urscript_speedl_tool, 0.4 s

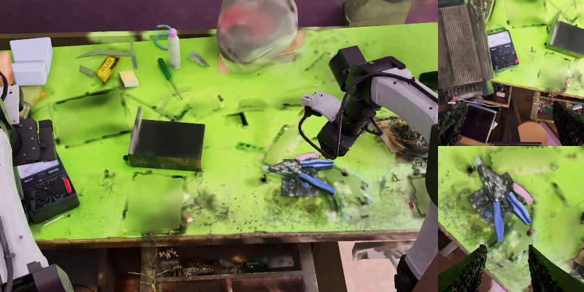R 242 910 718, -16 98 12, 63 1 78, 48. L -335 726 559, -7 88 46, 98 -2 20, 94. Camera 1040, 0 78 62, 100 0 0

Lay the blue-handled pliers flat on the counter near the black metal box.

speedl(in_tool([0.009, -0.017, 0.099, 0.03, -0.05, -0.11]), a=5) # right
rq_move(161) # right
speedl(in_tool([0.000, 0.000, 0.000, 0.00, 0.00, 0.00]), a=5) # left
rq_move(0) # left
